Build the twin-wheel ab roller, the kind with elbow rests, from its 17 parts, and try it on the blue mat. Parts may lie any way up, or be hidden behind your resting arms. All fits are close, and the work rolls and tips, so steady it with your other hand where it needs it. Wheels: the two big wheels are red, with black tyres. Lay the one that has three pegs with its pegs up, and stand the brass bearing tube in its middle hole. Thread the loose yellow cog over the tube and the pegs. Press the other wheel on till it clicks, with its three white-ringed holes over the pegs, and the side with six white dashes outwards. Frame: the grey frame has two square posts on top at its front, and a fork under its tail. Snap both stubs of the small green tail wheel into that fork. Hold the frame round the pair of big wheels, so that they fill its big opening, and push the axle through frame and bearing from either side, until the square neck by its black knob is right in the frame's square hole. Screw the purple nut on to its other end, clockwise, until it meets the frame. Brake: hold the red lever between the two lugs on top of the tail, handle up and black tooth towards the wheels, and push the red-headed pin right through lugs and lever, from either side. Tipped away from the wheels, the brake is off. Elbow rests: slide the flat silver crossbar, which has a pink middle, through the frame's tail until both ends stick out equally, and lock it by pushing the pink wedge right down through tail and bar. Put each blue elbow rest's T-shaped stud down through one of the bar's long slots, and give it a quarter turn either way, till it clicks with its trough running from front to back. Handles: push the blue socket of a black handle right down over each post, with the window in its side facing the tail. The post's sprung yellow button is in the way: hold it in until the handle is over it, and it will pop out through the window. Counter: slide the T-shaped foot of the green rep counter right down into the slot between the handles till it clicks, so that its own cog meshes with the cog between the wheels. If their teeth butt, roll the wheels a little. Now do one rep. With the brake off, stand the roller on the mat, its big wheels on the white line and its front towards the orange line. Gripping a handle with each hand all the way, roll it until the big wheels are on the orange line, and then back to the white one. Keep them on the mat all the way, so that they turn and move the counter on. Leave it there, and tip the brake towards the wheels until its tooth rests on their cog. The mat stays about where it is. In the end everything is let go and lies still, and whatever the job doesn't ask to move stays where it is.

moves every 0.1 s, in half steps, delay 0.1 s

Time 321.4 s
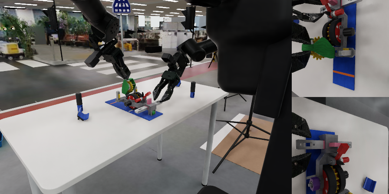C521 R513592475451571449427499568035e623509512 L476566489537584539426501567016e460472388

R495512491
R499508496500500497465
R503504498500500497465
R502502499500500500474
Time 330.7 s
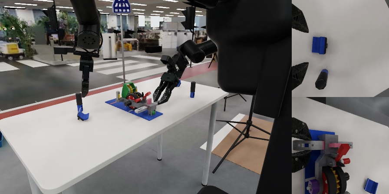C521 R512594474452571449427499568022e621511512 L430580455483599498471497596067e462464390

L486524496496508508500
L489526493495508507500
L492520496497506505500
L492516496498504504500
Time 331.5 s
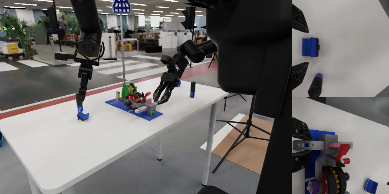C521 R512594474452571449427499568022e621511512 L426587453476597495478499598067e463468393

L496510498e507496515
L499500498
L498496501
L500498503
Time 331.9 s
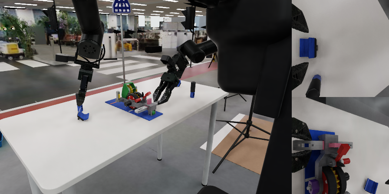C521 R512594474452571449427499568022e621511512 L425588453474596495479499598067e463468395

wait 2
L497514502
L496526501
L498532497498500501500
L499520498
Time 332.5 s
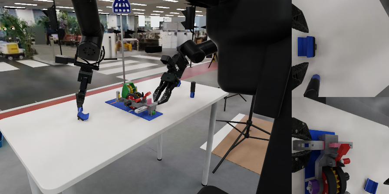C521 R512594474452571449427499568022e621511512 L424591453473596495479499598067e463469396

L499516498
L496516498
L499520498
L497518500
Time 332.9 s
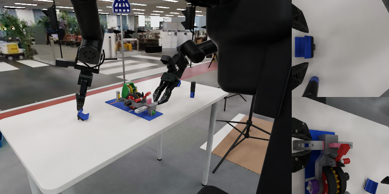C521 R512594474452571449427499568022e621511512 L424594453473596495479499598067e464472397

L496518498
L496516498
L499512498
L500506500500500500460
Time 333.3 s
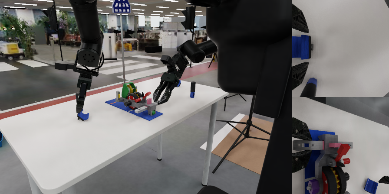C521 R512594474452571449427499568022e621511512 L423597452473596495479499598067e464474397

L500504500500500500460
L500502500500500500460
L502502499500500500460
L503502500500500500460
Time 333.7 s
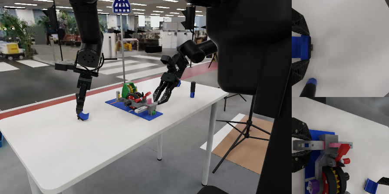C521 R512594474452571449427499568022e621511512 L423597453473596495479499598054e464475398

L502502499499500498460
hold
hold
hold
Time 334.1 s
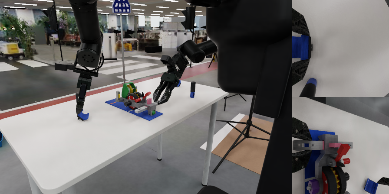C521 R512594474452571449427499568022e621511512 L423597453473596495479499598054e464474397

hold
L504468499503494500490
L506436501507488502490
L511428507514478504490
L522442508518468503490
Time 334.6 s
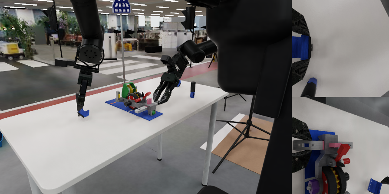C521 R512594474452571449427499568022e621511512 L424591452472596495472497596054e463470395

L539460504518466503490
L543466506518468503490
L549472507520470502490
L546474507520468502490
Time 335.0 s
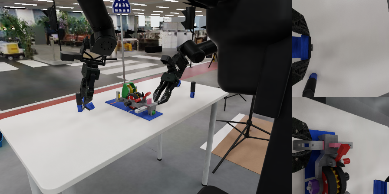C521 R512594474452571449427499568022e621511512 L431584451470595500449484585054e462465391

L549478507520468499490
L553482509520468499490
L552484507520468499490
L555484508522468498490
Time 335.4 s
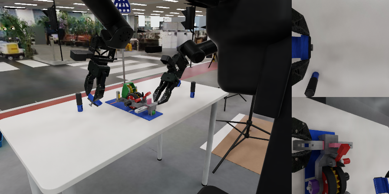C521 R512594474452571449427499568022e621511512 L440580451468595505431473567054e460468388

L553486506522466498490
L555488508520468497490e496542488
L555490508522468495490e497534490
L542486508522466498490
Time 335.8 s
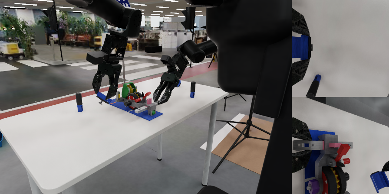C521 R512594474452571449427499568022e621511512 L452578451467594511417466544054e459477384

L541490503520466497490
L544492504520466497490
L544494501520466497490e496508475
L546494499521466494490e494506474
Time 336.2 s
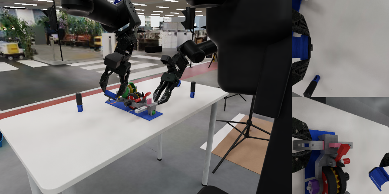C521 R512594474452571449427499568022e621511512 L461576452465592516409463517054e458483381

L545494495519468495490
L545494495519468495490
L550498496521468494490
L549496497521468494490
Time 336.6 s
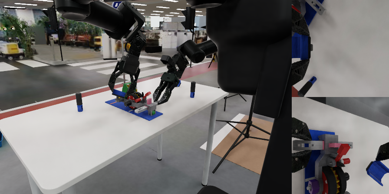C521 R512594474452571449427499568022e621511512 L470575451464591521407465489054e457486375

L553498496519468492490
L553500496519468492490
L553502496521468491490
L553502496521470491490
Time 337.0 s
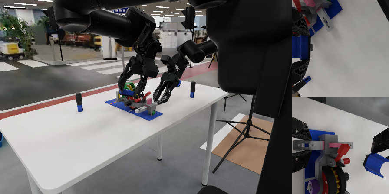C521 R512594474452571449427499568022e621511512 L480574451462589526411473463054e458493370

L553506496521470491490
L553510496520470489490
L549518494518470488490
L540520496518474491490
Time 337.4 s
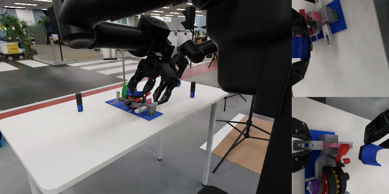C521 R512594474452571449427499568022e621511512 L490576451461587531421486440054e460502367

L532520495512482493490
L521522494506490495490
L509520498505492496490
L503518498503494498490
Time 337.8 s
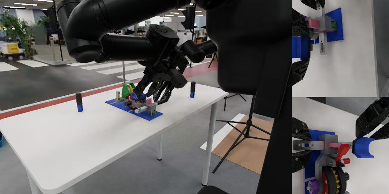C521 R512594474452571449427499568022e621511512 L495579451461586534428495431054e463509366

L500516500503494498490
L500516500503494498490
L500516500504494499490
L500516500
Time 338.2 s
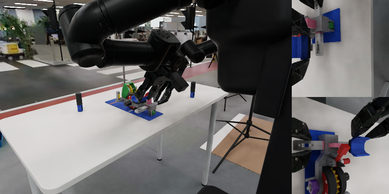C521 R512594474452571449427499568022e621511512 L496582450461586534431498428054e464512365

L500510500e499498506
Le496494508
L495498504
L497498502
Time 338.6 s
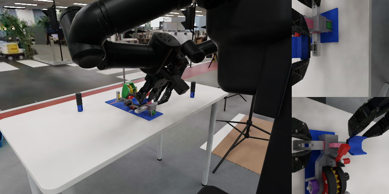C521 R512594474452571449427499568022e621511512 L496584450461586534431498427054e465512365

L497498502
L497496502
L497498502
hold
hold
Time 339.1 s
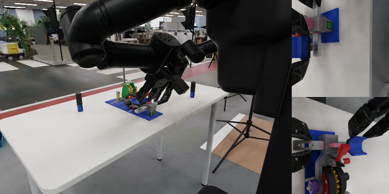C521 R512594474452571449427499568022e621511512 L496584450461585535431498427054e465512366

hold
L502502499
L503504498
L503506498
L502508496
L500508497
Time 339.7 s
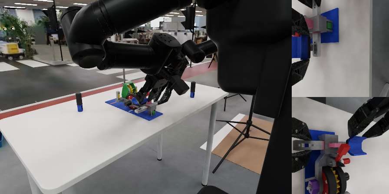C521 R512594474452571449427499568022e621511512 L496584450461585535432498427054e465512366

L502508499
L502510499
L502514499
L502516499
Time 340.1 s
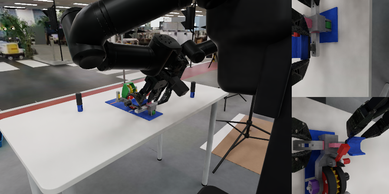C521 R512594474452571449427499568022e621511512 L496586450461585535432498427054e465513366

L503514498
L502512496
L502506499
hold
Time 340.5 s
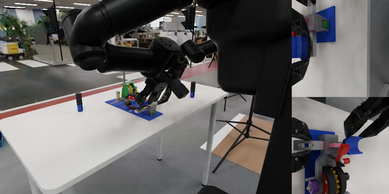C521 R512594474452571449427499568022e621511512 L496588450461585535432498427054e465514366

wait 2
L500508500
L500514500
L500516500
L500514500
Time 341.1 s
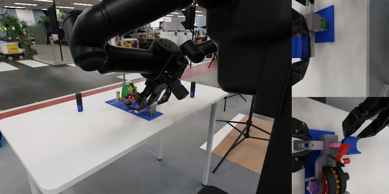C521 R512594474452571449427499568022e621511512 L496589450461585535432498427054e466514366

L500508500
hold
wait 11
L499502498500516500490
L496504495500534500490
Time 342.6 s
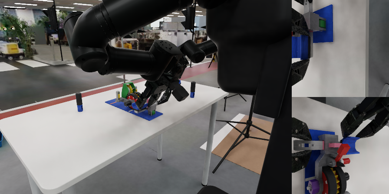C521 R512594474452571449427499568022e621511512 L496591451462585536430498429054e466514365

L493502491498540501490
L490502490498538501490
L490502490497538500490
L490502490497538500490
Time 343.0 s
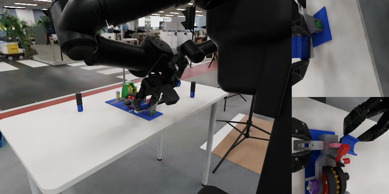C521 R512594474452571449427499568022e621511512 L496591450473585545413499451054e462506359

L491502492498538501490
L489502493498538501490
L489502493498538501490
L488502494498538501490
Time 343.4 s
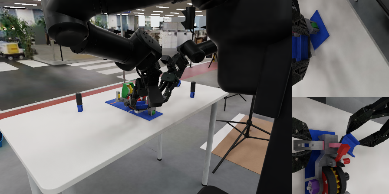C521 R512594474452571449427499568022e621511512 L495591450487585551403499477054e460498354

L488502494498538501490
L489502496498538501490
L489502496498538501490
L489502496497538500490
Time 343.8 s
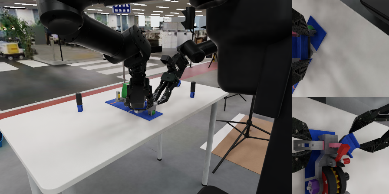C521 R512594474452571449427499568022e621511512 L494591450502585553400499506054e459492352

L489502496497538500490e499492496
L490502497498538501490e500494497
L490502497498536501490
L490502497498536501490
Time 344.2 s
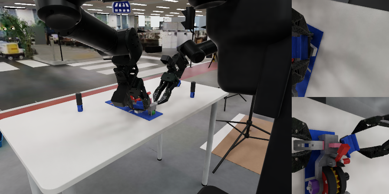C521 R512594474452571449427499568022e621511512 L492591450517585549406499534054e458490351

L492502499498538501490
L490502500498538501490
L490502500500536500490
L491502502500536500490
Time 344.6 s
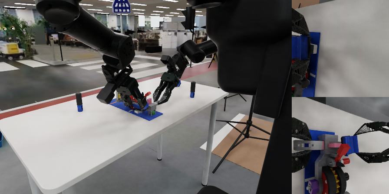C521 R512594474452571449427499568022e622511512 L491591450530585542420499559054e457488354

L493502501498520501490
L496502498
L498502497
L498502497
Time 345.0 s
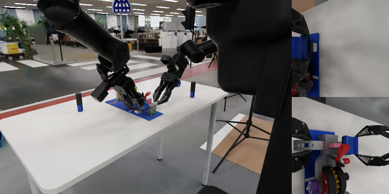C521 R512594474452571449427499568022e622511512 L491591451535586538428499569054e457487356

L498502497
L498502497
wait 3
L495502494
L491502492500496500490
L492502493
L498502497
hold
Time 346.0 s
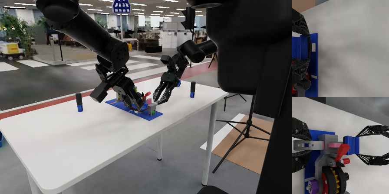C521 R512594474452571449427499568022e621511512 L490591450535586539427499568054e457487355

hold
L500502503
L502502506500504500490
L504502505
L502502503
hold
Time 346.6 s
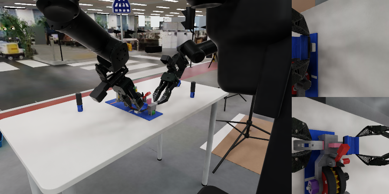C521 R512594474452571449427499568022e621511512 L490591450535586538427499569054e457487355

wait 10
R500500500500500500514
R500500500500500500511
R500500500500500500509
R497496502 L502500503
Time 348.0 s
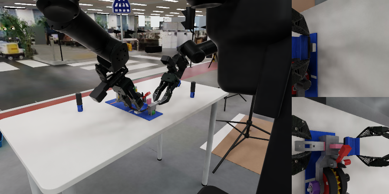C521 R513595474452571449427500568030e621511512 L490591450535586538427499569054e457487355

R497496502 L504500502
R496496501 L504498502
R496498501
R498498501
hold
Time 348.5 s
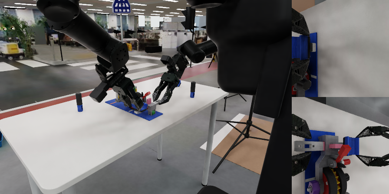C521 R513594474452571449427500568031e622510512 L490591450535586538428499569054e457487355

R521470527503500498500
R542440553506498495500
R541444577515496493536
R530466576518496491536
R525478570518494488528
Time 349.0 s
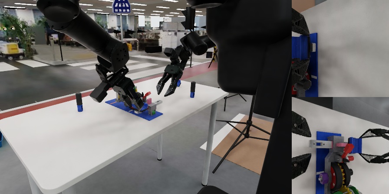C521 R520586484457576452425499566047e627503514 L490591450535586538428499569054e457487355

R515486544512496493512
R512488544511498494500
R522494557514496489500
R523490577518496488500
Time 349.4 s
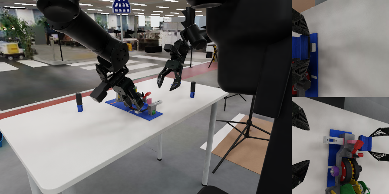C521 R523584494463583458423498563067e627499516 L490591450535586538428499569054e457487355

R513492548512498493500
R513494548511500491500
R522498559514498486500
R519494575517498486500e491496502
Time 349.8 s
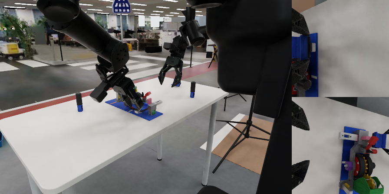C521 R527582506471589466421498562067e626496517 L490591450535586538428499569054e457487355

R509496544512498493500e496502501
R509496544512498493500
R519498556514498486500
R519496572517498486500
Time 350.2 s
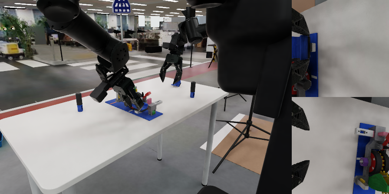C521 R531582517479594475420497560067e625496517 L490591450535586538428499569054e457487355

R509496544509498493500
R511498543510500490500
R516500559516500485500
R516498572519500485500
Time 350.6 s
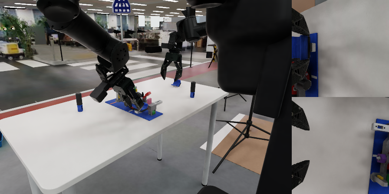C521 R534581529487598484419499559067e622494518 L490591450535586538428499569054e457487355

R509498544511500491500
R511498543511500491500
R516500559514500486500
R519498572518500483500
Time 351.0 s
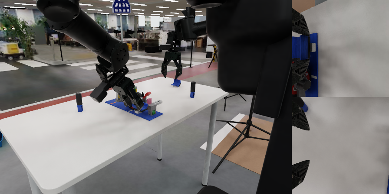C521 R537581540495600494419499559067e619493519 L490591450535586538428499569054e457487355

R509498544511500491500
R511500543513500490500e486506498
R519502559517502486500
R520504566516504485500
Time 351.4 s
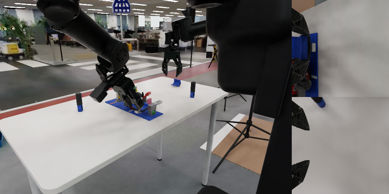C521 R540580552504600506419500559067e615493519 L490591450535586538428499569054e457487355

R512502541510502490500
R511502543513502490500
R516504559517502486500
R522506569519504485500
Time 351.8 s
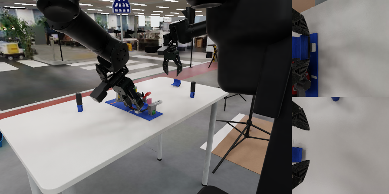C521 R543581563513598515420501560067e610494519 L490591450535586538428499569054e457487355

R512502541511502491500
R514506540511502488500
R518508558516504485500
R519510559517506486500
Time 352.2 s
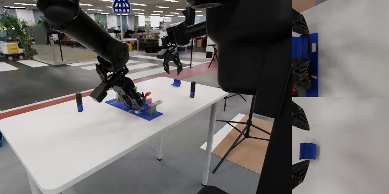C521 R547582574521594525422501562067e605494519 L490591450535586538428499569054e457487355

R513506538511504491500
R512512528509502493500
R511516527509502493500
R512520521508504494500
